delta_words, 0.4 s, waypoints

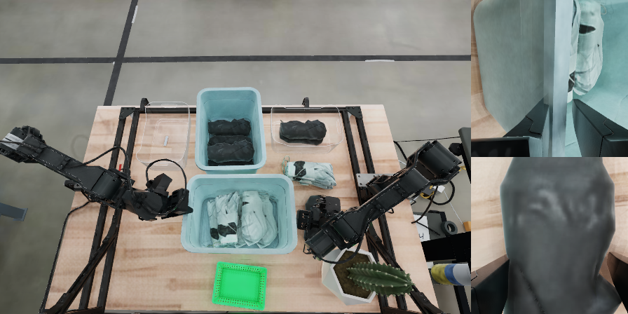R 268 908 169, -7 95 30, 98 12 -14, 65. L -152 760 172, 70 72 0, 72 -70 0, 16. Camera 934, -1 91 41, 100 1 0

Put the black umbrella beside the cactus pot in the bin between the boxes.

R right 2 up 11 near 1 close 42 L tipaway 0 close 16
